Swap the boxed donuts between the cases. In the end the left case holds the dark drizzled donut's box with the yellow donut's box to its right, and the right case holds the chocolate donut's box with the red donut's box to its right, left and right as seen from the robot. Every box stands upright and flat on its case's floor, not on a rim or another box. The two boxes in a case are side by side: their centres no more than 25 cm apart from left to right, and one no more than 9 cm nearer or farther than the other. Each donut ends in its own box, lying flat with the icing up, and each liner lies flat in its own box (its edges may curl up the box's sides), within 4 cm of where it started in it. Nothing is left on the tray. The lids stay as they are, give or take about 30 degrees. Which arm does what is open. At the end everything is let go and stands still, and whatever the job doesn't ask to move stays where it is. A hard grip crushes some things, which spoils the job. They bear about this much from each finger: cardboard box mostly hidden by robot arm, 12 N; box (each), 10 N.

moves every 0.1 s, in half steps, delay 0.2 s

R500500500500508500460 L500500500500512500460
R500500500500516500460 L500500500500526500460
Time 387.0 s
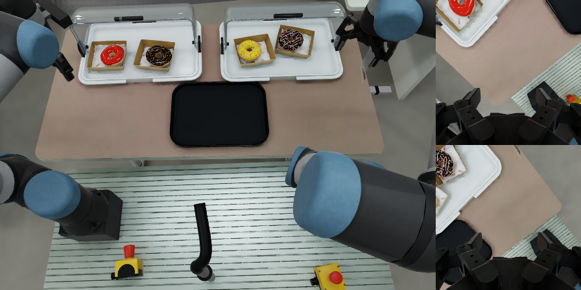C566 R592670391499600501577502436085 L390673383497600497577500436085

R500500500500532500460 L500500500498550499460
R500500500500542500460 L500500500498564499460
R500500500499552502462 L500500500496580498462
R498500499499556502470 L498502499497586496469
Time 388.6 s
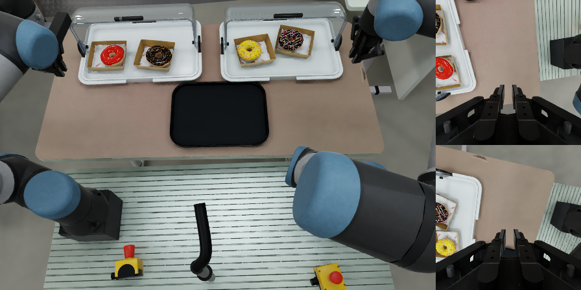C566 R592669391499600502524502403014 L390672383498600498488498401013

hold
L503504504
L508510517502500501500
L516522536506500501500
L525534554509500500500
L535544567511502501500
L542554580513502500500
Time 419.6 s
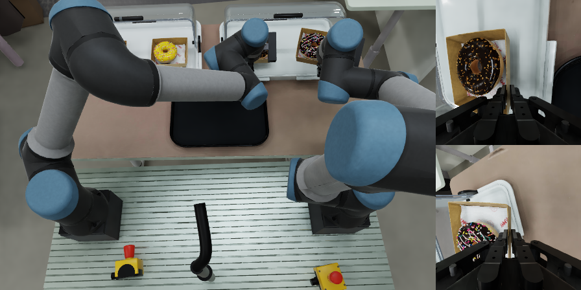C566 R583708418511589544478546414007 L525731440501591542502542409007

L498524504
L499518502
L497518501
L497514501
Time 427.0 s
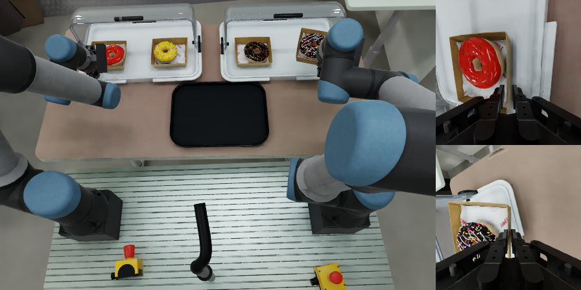C566 R583708418511589544478546414007 L385735436498588547503547412014

L500506504
L500504504
L501500503502500501493
L501500503502500501493
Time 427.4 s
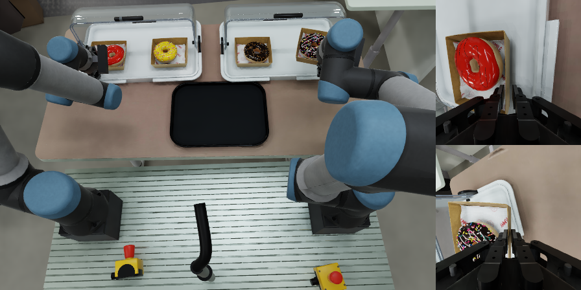C566 R583708418511589544478546414007 L385738437498588547503547412014

L500500500500500500493
L500502500
hold
hold
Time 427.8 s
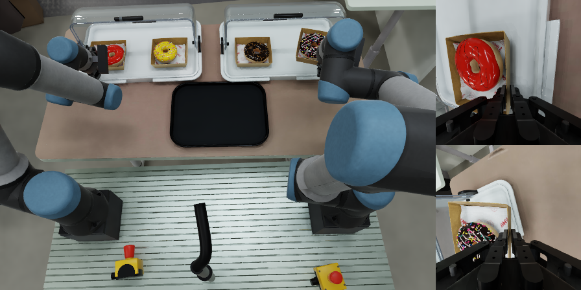C566 R583708418511589544478546414007 L385738437498588547503547412007

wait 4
L501498503509500500500
L501496503517500501500
L504490502519500502500
L507484499515500501500
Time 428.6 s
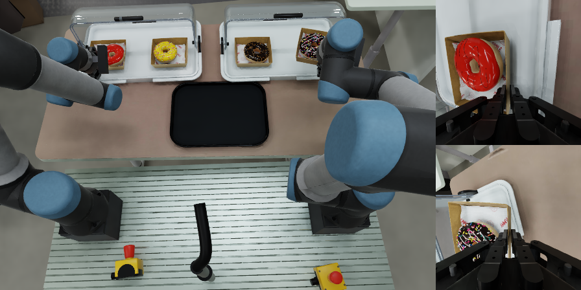C566 R583708418511589544478546414007 L385737438498587550503550413006

L512474499504500500500
L514468498
L509456480491500500500
L504452464489500499500
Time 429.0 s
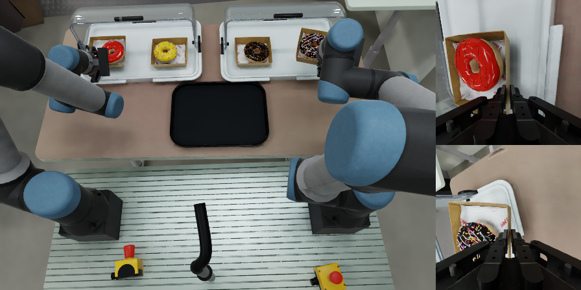C566 R583708418511589544478546414007 L386735438498582557503557418006

L494442442487500498500
L493438430489500499500
L484428417491500500500
L477422412489500499500
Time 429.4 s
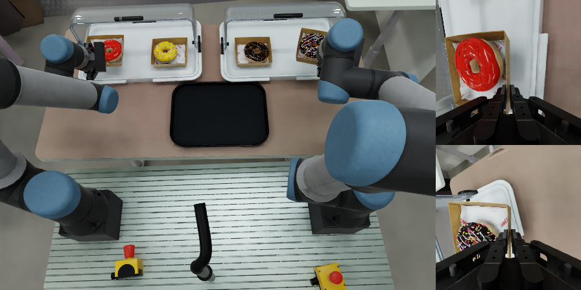C566 R583708418511589544478546414007 L387725431498586550503550414006

L465416415494500499500
L459414419
L443414433
L432414443
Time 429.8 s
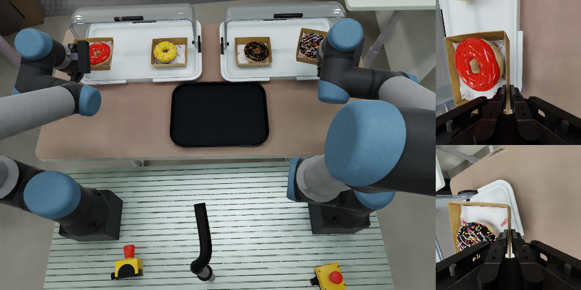C566 R583708418511589544478546414007 L382711416498589546503546411006

L429428467
L436440481
L451460497
L462470500
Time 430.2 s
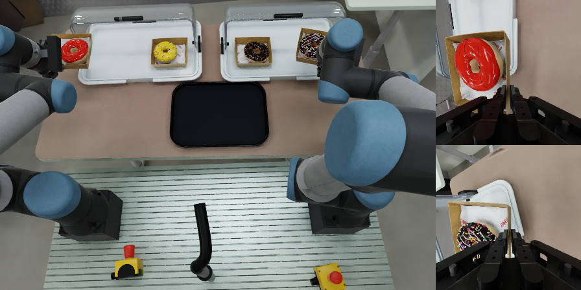C566 R583708418511589544478546414007 L370696407498589546503546411006

L481486502
L491494500
hold
hold
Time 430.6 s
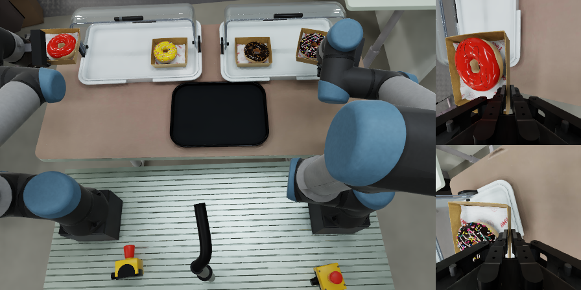C566 R583708418511589544478546414007 L364691407498589546503546411006

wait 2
R491500500
R469500501497500501500
R438500500
R406500498495500502500
R378500491494498504500
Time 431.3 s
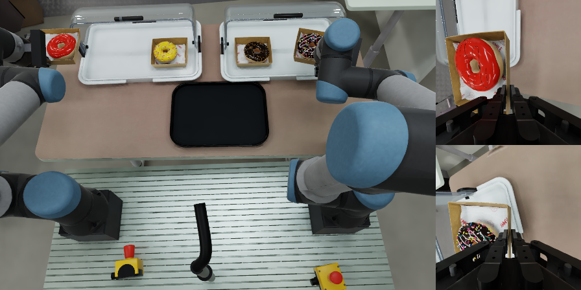C566 R580707418511589544478545413007 L364691407498589546503546411006

R356498483492498503500
R342498469495498502500
R333498456496498498500
R332498443
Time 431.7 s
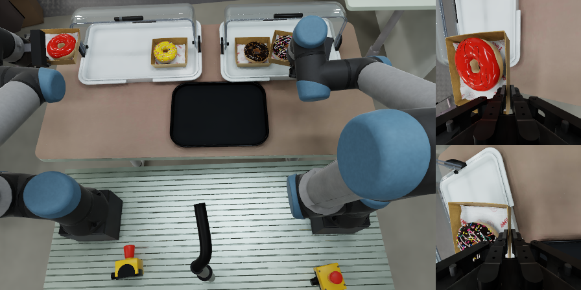C566 R561707416509591541478542412007 L364691407498589546503546411006

R335498433499498497500
R347498426501498498500
R364498422504496497500
R388498427
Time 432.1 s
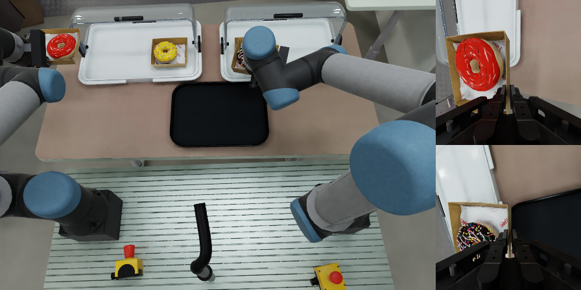C566 R526706405509591540480541411007 L364691407498589546503546411006

R417498441504498497500
R449500463
R479502483
R495502497
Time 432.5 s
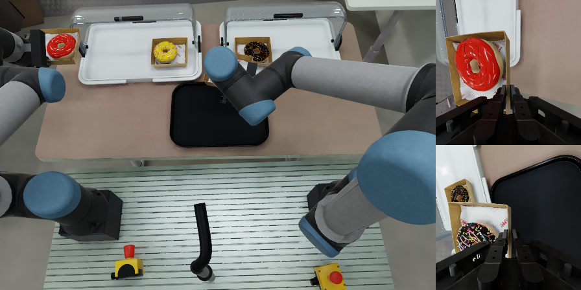C566 R507705392510590542482543412007 L364691407498589546503546411006

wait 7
R496498505
R475496519500498500500
R446492539500496500500
R417490558500492500500
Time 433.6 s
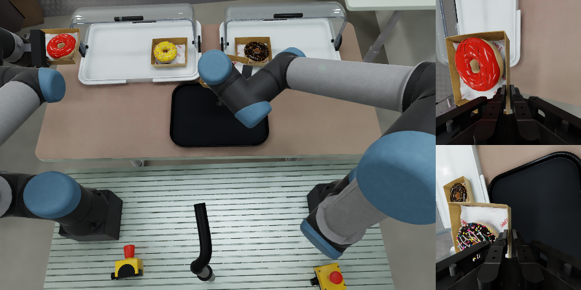C566 R504705392510590542482544412007 L364691407498589546503546411006

R391490572500490500500
R370496582500490500500
R353504587500490500500
R343516589500488500500
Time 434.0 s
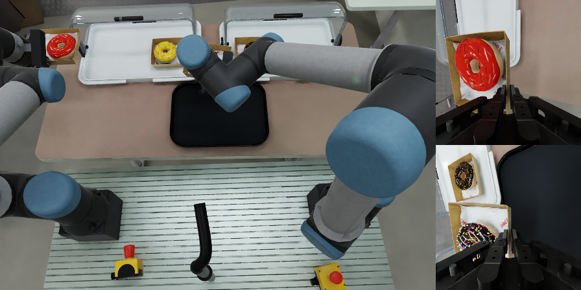C566 R488704403508590543486544411007 L364691407498589546503546411006

R335528588498486499500
R334540581498486499500
R336550571498486499500
R344560559500486500500
